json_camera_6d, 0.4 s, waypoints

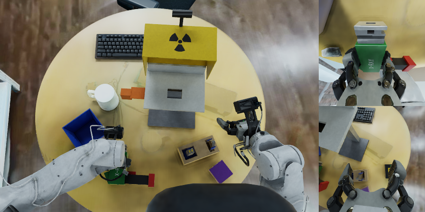R 256 33 874, -29 -49 82, 95 -23 20, 108. L -156 222 956, 0 34 94, 100 4 -1, 66. Camera 1030, 0 -33 -94
{"right": {"position": [0.256, 0.033, 0.874], "rotation": [-0.090, -0.840, -0.536, 0.954, -0.227, 0.196], "gripper": 0.108}, "left": {"position": [-0.156, 0.222, 0.956], "rotation": [0.045, -0.940, 0.337, 0.999, 0.044, -0.013], "gripper": 0.066}}

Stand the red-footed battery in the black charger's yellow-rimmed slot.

{"right": {"position": [0.192, 0.093, 0.850], "rotation": [-0.089, -0.910, -0.405, 0.762, -0.324, 0.561], "gripper": 0.071}, "left": {"position": [-0.104, 0.175, 0.932], "rotation": [-0.040, -0.992, 0.117, 0.973, -0.065, -0.220], "gripper": 0.030}}
